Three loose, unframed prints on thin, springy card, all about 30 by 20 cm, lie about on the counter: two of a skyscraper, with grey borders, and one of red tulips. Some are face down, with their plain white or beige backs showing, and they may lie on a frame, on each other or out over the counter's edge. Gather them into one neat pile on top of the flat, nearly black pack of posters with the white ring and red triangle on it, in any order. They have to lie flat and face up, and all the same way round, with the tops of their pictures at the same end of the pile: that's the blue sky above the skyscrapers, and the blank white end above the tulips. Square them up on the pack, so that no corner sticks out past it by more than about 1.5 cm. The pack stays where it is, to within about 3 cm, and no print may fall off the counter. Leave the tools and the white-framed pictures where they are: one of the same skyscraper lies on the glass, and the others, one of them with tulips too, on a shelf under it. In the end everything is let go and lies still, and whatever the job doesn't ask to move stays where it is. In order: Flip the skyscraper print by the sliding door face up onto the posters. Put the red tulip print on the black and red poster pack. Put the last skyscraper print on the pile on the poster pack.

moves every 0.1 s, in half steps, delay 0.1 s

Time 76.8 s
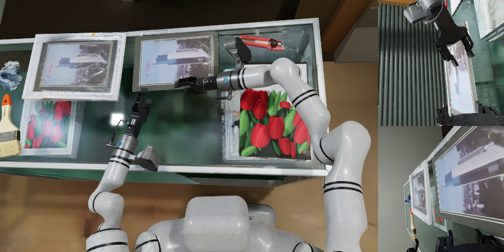C573 R462705336411545512544589492045e558663277 L438696328523522595495598479058e421700200

R502504500
R502504500
R502504500
R502504500
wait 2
R512504501 L520506507500498500500
R522504499 L539510514502494500500
R520504501 L549506517504494498500
R510504503 L537502516504494496500e534506504
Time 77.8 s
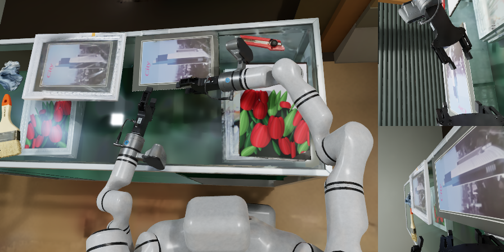C573 R464705335411545512544589493045e560664277 L443698330521522595494597479058e428702201

R506504502 L527502514504494496500e512502501
R506504502 L514502507
R506504504 L510504505
R504504504 L514504507
R504504504 L516504507e500502504
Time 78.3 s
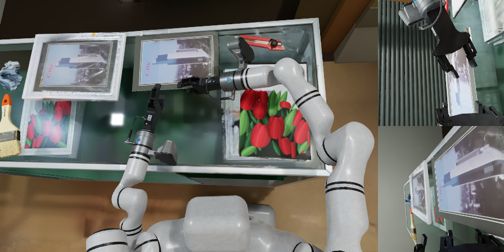C573 R464705335411545512544589493045e560663277 L448699332519520596496598480058e433702202

R504504504 L514500507502498498500e498500502
R504504506 L516500505
R504504506 L514502505502498500500
R502504506 L512502505
R502504504 L506500502
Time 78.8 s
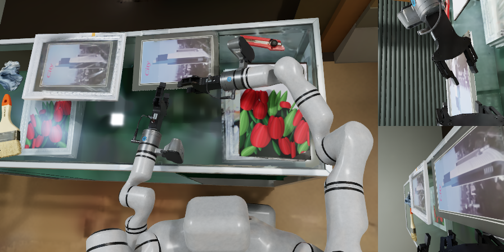C573 R465705336411545511544589493045e559663277 L452700334517519597497598481058e434703202

R502504504
R504504504
R504504504
R504504504
R504504504
R504504504
R504502504
R504504504
R504504504
R504504504
R504504504
R504504504
R504502506
R504502508
R504502506
